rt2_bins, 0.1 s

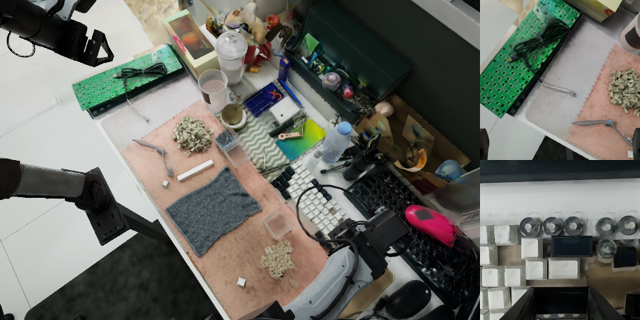R 504 -220 38, 37 1 -93, 5 -100 1, 36. L 200 417 308, 38 26 -89, 55 -84 -1, 98. Camera 225 -132 785, 20 31 -93, 84 -55 0

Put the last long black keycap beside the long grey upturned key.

0 128 128 127 128 128 128 171 128 128 128 128 128 128 0
